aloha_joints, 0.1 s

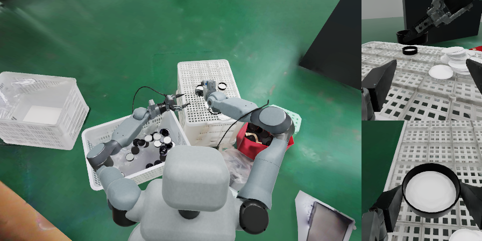R joints -135 -70 78 75 132 -4 20, 779 -50 475, 77 24 -59, 30 -96 0, 63. L joints 12 -53 31 -62 -61 -12 39, 693 38 469, 51 -86 0, -86 -51 0, 78. Camera -137 33 1496, 54 2 -84, 8 -100 2
[0.208, -0.933, 0.545, -1.089, -1.056, -0.209, 0.677, 0.77, -2.361, -1.219, 1.358, 1.300, 2.306, -0.073, 0.351, 0.62]

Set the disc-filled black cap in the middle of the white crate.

[0.260, -0.856, 0.503, -1.159, -1.061, -0.212, 0.708, 0.76, -2.463, -1.278, 1.354, 1.065, 2.310, -0.106, 0.280, 0.52]
